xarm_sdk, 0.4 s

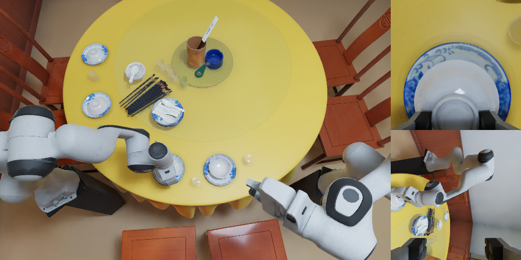R -106 -151 568, 54 78 -32, 18 26 95, 57. L 77 154 79, 3 1 -100, -92 -40 -3, 44. Camera -225 -5 1264, 39 2 -92, 1 -100 -1
right.set_servo_cartesian([-105.7, -151.1, 568.5, 108.4, 0.3, 145.2])
right.set_gripper_position(622)
left.set_servo_cartesian([76.9, 153.9, 78.6, -178.1, -0.5, -66.7])
left.set_gripper_position(478)

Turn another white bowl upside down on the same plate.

right.set_servo_cartesian([-105.8, -151.2, 568.6, 108.4, 0.4, 145.1])
right.set_gripper_position(646)
left.set_servo_cartesian([77.9, 151.9, 55.5, -178.4, -0.8, -66.2])
left.set_gripper_position(323)
